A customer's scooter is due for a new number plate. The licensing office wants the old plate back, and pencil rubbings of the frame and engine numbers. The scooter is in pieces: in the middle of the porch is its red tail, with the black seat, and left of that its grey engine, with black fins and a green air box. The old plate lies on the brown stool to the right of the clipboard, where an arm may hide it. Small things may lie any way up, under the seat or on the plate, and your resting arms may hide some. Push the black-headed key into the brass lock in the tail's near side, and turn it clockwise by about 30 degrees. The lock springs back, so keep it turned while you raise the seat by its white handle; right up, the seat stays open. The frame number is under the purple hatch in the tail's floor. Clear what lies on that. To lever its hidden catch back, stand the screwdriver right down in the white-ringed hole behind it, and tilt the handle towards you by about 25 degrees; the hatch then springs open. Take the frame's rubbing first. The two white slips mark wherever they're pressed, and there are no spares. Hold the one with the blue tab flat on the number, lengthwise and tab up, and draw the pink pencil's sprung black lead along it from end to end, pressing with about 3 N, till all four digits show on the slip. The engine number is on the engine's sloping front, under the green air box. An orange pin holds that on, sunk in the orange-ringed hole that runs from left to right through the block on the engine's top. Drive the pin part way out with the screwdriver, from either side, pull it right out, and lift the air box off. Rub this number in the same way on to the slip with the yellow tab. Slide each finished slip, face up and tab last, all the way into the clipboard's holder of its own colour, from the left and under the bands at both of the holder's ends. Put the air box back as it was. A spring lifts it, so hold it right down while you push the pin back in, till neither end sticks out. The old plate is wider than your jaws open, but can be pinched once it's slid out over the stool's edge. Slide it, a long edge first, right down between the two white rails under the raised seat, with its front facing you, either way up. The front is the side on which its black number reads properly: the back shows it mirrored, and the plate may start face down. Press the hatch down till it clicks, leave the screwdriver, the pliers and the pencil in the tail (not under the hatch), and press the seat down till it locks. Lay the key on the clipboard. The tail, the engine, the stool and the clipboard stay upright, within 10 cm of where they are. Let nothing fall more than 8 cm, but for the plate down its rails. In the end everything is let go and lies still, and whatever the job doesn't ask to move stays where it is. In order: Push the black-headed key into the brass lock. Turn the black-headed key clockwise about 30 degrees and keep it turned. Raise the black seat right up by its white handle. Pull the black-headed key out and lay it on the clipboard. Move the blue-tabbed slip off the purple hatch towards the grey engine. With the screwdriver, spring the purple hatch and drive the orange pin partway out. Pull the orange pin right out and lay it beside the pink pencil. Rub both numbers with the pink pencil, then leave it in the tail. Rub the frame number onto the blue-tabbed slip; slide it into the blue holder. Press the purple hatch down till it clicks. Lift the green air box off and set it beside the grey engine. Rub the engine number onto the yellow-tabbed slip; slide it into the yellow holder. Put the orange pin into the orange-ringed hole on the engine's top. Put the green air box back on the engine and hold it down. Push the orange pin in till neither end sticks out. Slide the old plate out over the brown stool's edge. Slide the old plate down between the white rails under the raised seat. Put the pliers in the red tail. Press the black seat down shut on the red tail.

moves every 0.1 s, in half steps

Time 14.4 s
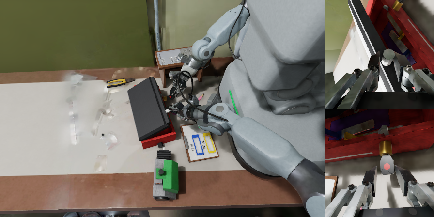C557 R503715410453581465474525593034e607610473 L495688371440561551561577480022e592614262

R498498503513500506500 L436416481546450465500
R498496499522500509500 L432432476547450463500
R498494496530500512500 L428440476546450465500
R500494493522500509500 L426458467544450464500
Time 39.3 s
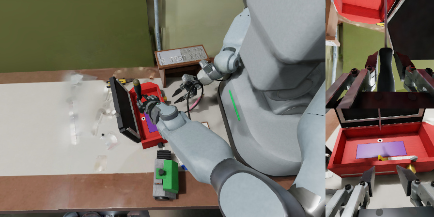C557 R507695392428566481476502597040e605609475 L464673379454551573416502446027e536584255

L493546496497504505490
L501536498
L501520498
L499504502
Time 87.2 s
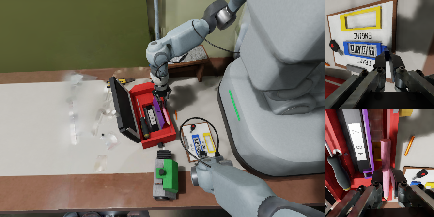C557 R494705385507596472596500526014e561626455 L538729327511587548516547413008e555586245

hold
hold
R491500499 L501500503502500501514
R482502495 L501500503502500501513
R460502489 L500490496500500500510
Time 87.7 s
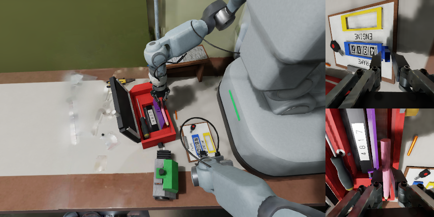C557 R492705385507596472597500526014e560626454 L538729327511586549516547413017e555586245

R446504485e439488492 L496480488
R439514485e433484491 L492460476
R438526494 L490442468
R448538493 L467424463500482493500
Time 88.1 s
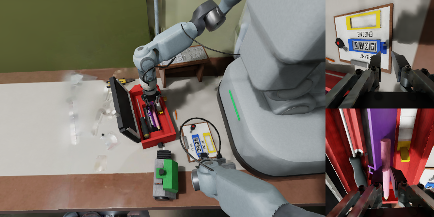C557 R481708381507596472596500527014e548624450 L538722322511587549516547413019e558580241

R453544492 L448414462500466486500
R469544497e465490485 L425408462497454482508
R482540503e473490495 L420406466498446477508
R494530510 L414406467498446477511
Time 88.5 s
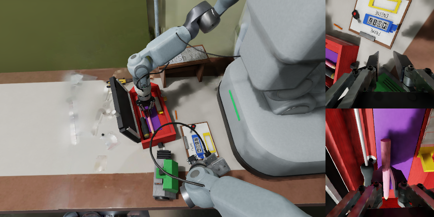C557 R474716379507596472596501526014e541623445 L524701314508586551557538427027e565568235

R500520507 L416410464498446477507
R502508504 L410418460497440475510
R501504503 L405426456497434472507
R501500503e490490515 L395458448495430471505
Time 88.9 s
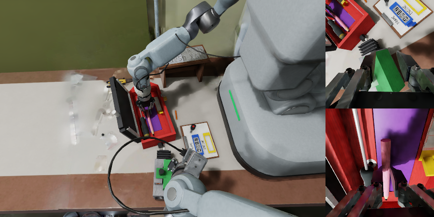C557 R474717379507596472597500526014e541623445 L507686306502585552590520463037e566563233

R501494503e490488520 L393486444494428468500e479520508
R500472507 L420512454494446475500e475530513
R501452503 L444524469498464485500
R498436499 L478522482499482490500
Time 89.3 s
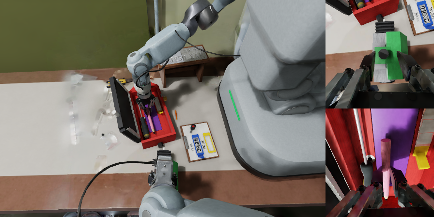C557 R475711380508596473597499526014e539621449 L493687300498586551600504496038e562566235

R497430498 L492508490
R495446497 L500502496
R495462497e486480526
R499482502e488484523
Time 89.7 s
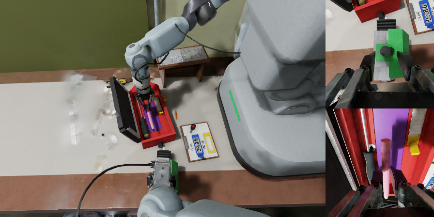C557 R474702379508596472597500526014e538618453 L492688299498586551600504497038e561567235

R496494507
hold
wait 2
L501510503
L500518504
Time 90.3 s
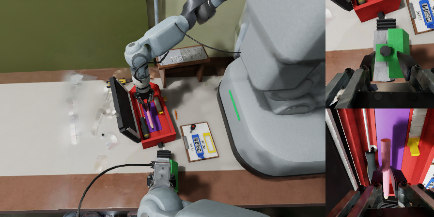C557 R474702379507596472596500526014e537618454 L492689299498586551600504497038e561568236

L499530509
L500540507
L503534507
L502524501
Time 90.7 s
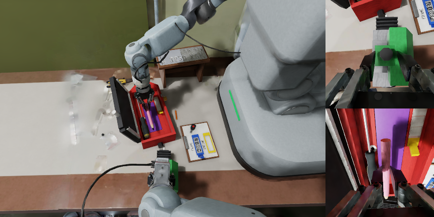C557 R474702379507596472596500526014e537618454 L492695301498586551600503497038e558571237

L500512500
L501506498
L501502498499500502462
L501502498499500502462
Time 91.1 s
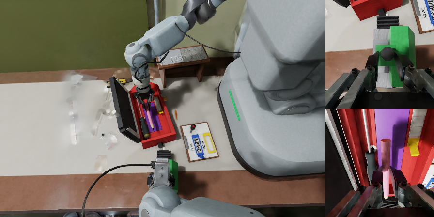C557 R474702379507596472596500526014e537618454 L492696301498586551600504497023e558571237

L504502500500500500474
L503502499498500499481
L503502499498500499481
L503500499500500500481
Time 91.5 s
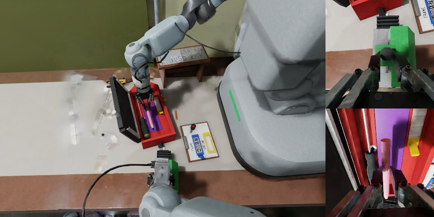C557 R474702379507596472596500526014e537618454 L492696301498586550600504498020e558571237

hold
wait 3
L503492499
L503482499
L509458501
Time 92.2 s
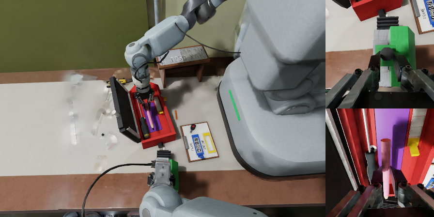C557 R474702379507596472596500526014e537618454 L492693301497586550600504498020e560569236

L512438500
L504408500515494495490
L488384504530488490490
L453382492541472483490
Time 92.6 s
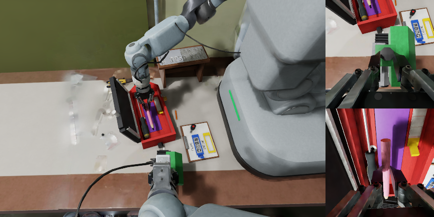C557 R474702379507596472596500526014e537618454 L493673303500577563600496505020e565564234

L432392488548456476490
L421434476543444470490
L421468479539438465490e496534510
L426510482533434462490e497546512
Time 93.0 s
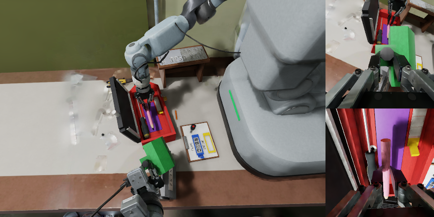C557 R474702379507596472596500526014e537618454 L478660301484555582585466540020e565568235

L425534484531432463490
L431568485525430461490
L436590486521430459490
L451612491515436462490
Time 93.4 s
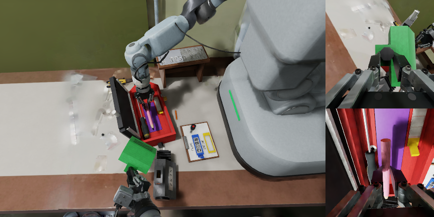C557 R474702379507596472596500526014e537618454 L463674299456549575542437565020e564578238

L458624492508442465490
L474630496503452469490
L483632494498458473490e499576542
L495628492495470478490e499576547
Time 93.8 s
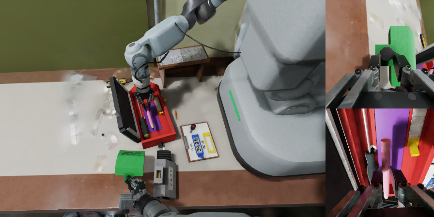C557 R474702379507596472596500526014e537618454 L457701298445560559504432573020e562591245

L502620494493476481490
L499590490495486490490
L498560496
L496536491
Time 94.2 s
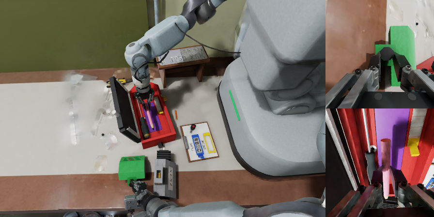C557 R474702379507596472596500526014e537618454 L458718298445564553494434574020e559600253

L498522492
L496508495
L496502500
L496498502499500502515
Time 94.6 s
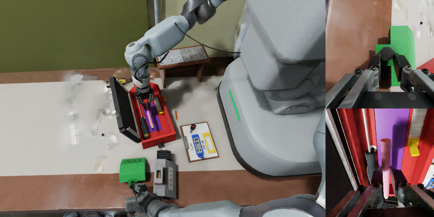C557 R474702379507596472596500526014e537618454 L458720297445565552493434575020e559602255

L496496502499500502515
L498498503500500500513
hold
hold
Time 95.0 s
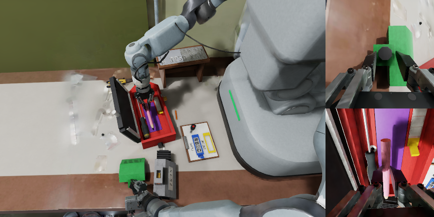C557 R474702379507596472596500526014e538617455 L457720297445565552494434575034e559601254

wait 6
R518490509 L502486497
R538480519 L507474493
R577474539 L516448486
R607468551 L525430487499504502500
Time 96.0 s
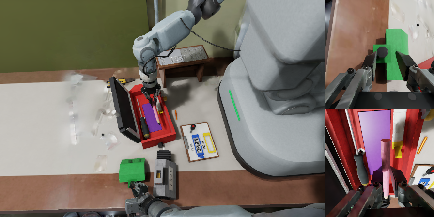C557 R485698386507596473597500526014e545616463 L460713294444566551493435576034e563596249

R623492556 L532412525486526515500
R620514550 L538406567473546523500
R594524538 L539410603471558531500
R564522526 L535416610470562536500e518462476
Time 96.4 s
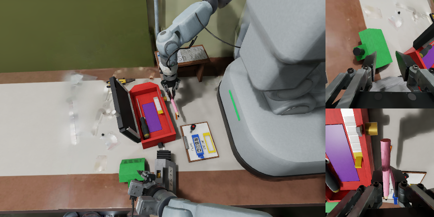C557 R506701396507596473596500526014e562613477 L467697304450567555531455584034e568584240

R525510509 L536428608474564538496e511476486
R508504503 L529430604476564542500
R498498496 L529444596477564540495
R499498497 L530452599480564539500
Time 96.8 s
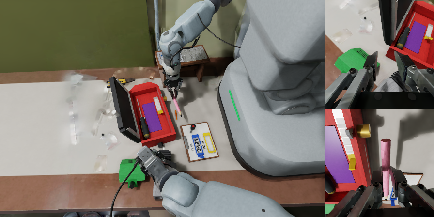C557 R508702398507596473596500526014e564612478 L473685322458565563576487564030e567580238

L527466595482566540500
L528474598484568540500
L524488593485568538500
L522496589486568536500
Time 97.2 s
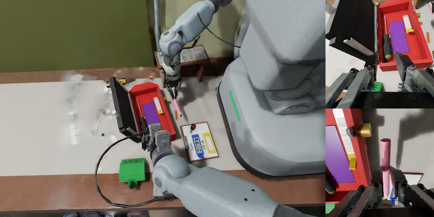C557 R508702397507596473596500526014e564612478 L478681341473563573596520518029e560582242

L522512585485568535500e449536536
L520524581485568535500e443540545
L519536583487570532500
L516548579484570533500
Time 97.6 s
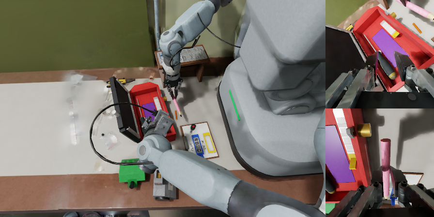C557 R508702397507596473596500526014e564612478 L482687359495567574583544466029e546590252

L516566576482570532500
L521580575480572528500
L520594569480568525500
L517600563478564524500e430536619
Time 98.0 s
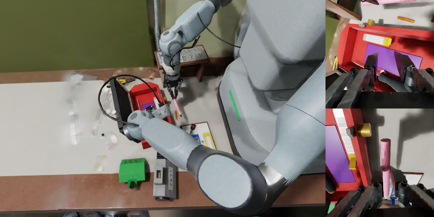C557 R508702397507596473596500526014e564612478 L486704375515578561543550425029e530596271

L512582541483546515500
L507554526489528510500
L498532499492512505500
L502510501
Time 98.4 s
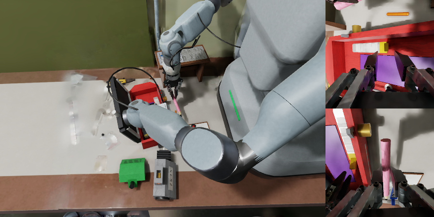C557 R508702397507596473596500526014e564612478 L487713380521583552525547416029e524600284

L499502497
hold
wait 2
L505510503
L508518510
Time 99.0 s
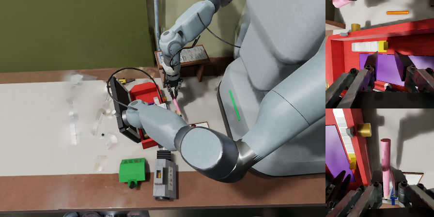C557 R508702397507596473596500526014e564612478 L487714380521583552525547415029e524600285

L511530516
L512538519
L510532514e490500524
L507522507e487494518
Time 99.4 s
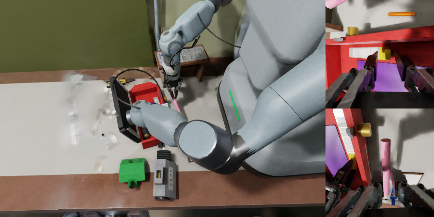C557 R508702397507596473596500526014e564612478 L490720384521582553526547416029e523602289

L499512497
L498504499
L500502500500500500472
L501502498500500500472
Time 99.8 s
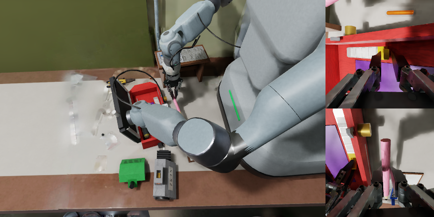C557 R508702397507596473596500526014e564612478 L489720384521583552525547415013e522602290

L501502498500500500483
L501502498500502500494
L500502500500502500494
L500502500499500502494
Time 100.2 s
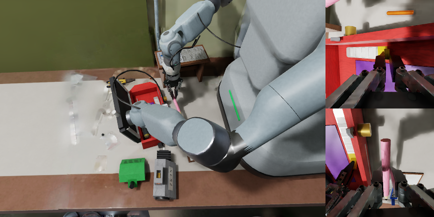C557 R508702397507596473596500526014e564612478 L489720384521583552525547415008e522602290

hold
hold
L502502497
L500502496
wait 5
L501486498
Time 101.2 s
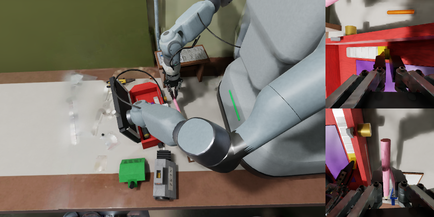C557 R508702397507596473596500526014e564612478 L489720384521583552525547415008e522601289

L501472498
L500438504
L498414511
L500398493503502507494
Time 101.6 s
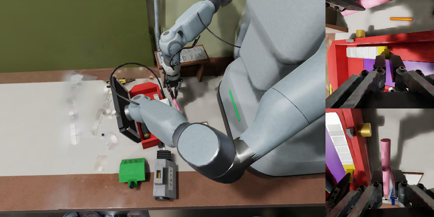C557 R508702397507596473596500526014e564612478 L490708382520584551525546415008e523595281

L507396474502504511493e501438423
R501496484501490510490 L524414432500508519493e525434397
R502490471500480519490 L538432403499514528493
R514480440498460534490 L553452387499514528493
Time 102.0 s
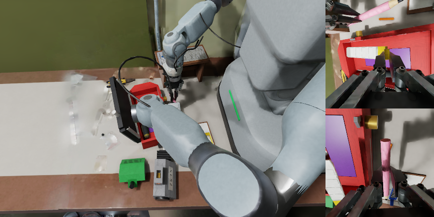C557 R507701394502596473594507533014e564612478 L491695367511587549515547413008e528584263

R515474424497446550490 L552458391499512528493
R523468411495442553490 L553472389498512529493
R523468415496442554490 L554482388500512531493
R518468419497442557490 L555496386499512528493
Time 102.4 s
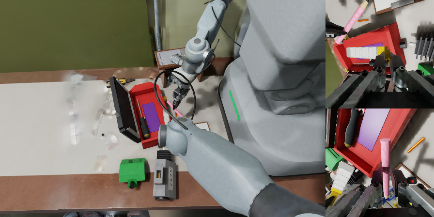C557 R507694376471589465557546568014e567610480 L500689338492588546493546411008e551571241

R517470421495444556490e516496508 L555508383497512527493
R516472425495446556490e516496505 L546522382499510528493
R514474429497446557490 L544532378499510528493
R513480435500446557490 L535546373497508527493e578474481
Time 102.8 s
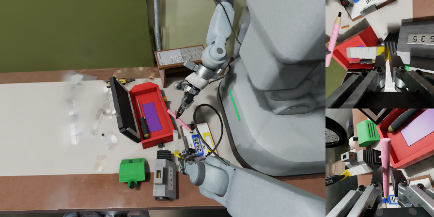C557 R509686360453569446501562578014e567609481 L508693313476585547475541412008e571563232

R506482438500446557490 L527552371495508527493e559486490
R502482440501444558490 L516560370495508527493
R501486442501444558490 L506566371495508527493
R501486442501444558490e468506487 L486570402495506518493
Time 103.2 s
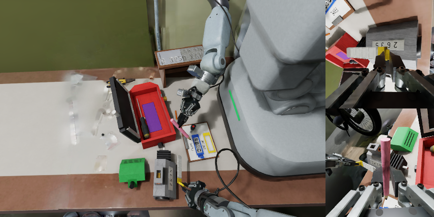C557 R509680345454547424443550565014e561609480 L509704289462580547462532414008e577563231

R500486441504446557490e462508481 L470568436496502510493
R500486441507446556490 L461542475
R500484441507444556490 L474528488
R502486440507442556490 L484510499
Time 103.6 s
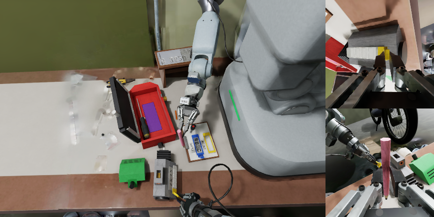C557 R511675331473533410407516533013e550610475 L503712283460579546460530413008e572569233

R505488439509442557490 L492502502
R511490438511444557490
R517492435513444558490e432498450
R528496433512444560490e435500442 L498498503
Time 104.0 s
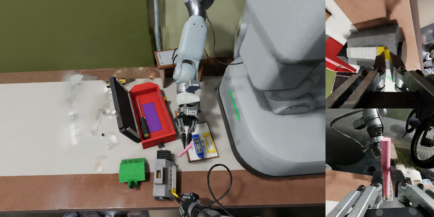C557 R515672317500535406404472490013e535610465 L503713283460579546460530413008e571570234

R532498430512448560490 L498498503
R551504426513450562490
R565508420511452566490
R563536438507466552490
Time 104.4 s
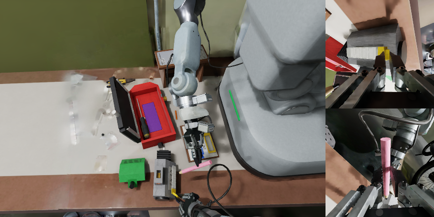C557 R526673301513545412436436458013e524610451 L503712283459579546460530413008e571570234

R552560455504480538490
R525588483504492519490
R505590496
R481570500
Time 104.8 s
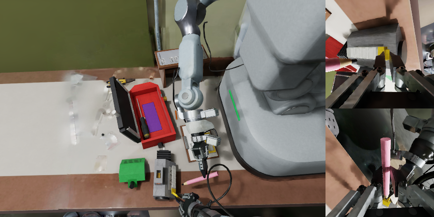C557 R531687296513548413447429453013e524613441 L503712283459579546460530413008e571570234

R480542494e513516480
R485514493e511510490
R493508500
R496504502
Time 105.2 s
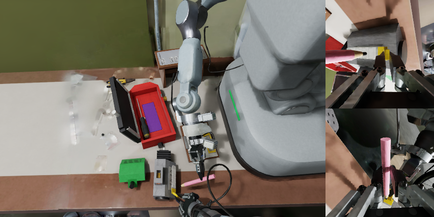C557 R529690295513548413447430453013e525615439 L503712283459579546460530413008e571570234

R496504502
R496504502
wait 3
L497504501
L494508501
